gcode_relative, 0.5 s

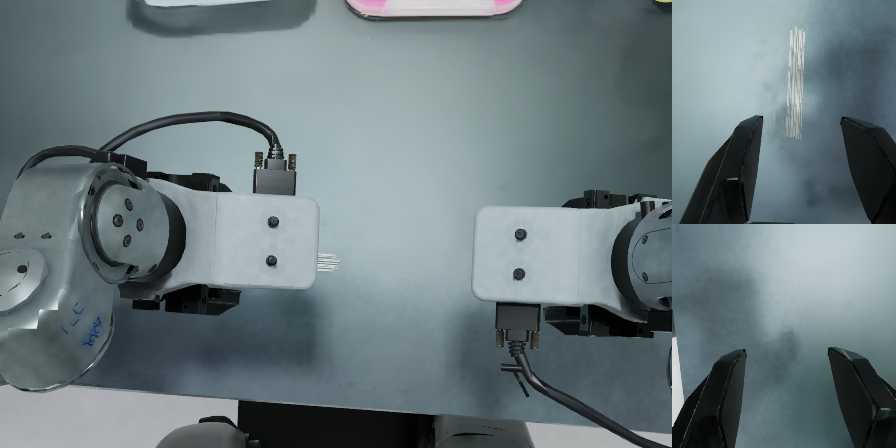R 185 -138 82, 1 25 -97, 100 -5 -1, 45. L 188 64 64, -2 -36 -93, -100 2 2, 45. Camera 150 6 717, 9 -1 -100, 3 -100 1

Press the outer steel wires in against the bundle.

T1 G91 G1 X0.0 Y0.0 Z0.0 A0.0 B0.0 C0.0 S45.2
T2 G91 G1 X-0.4 Y0.1 Z0.4 A0.0 B0.0 C0.0 S44.6
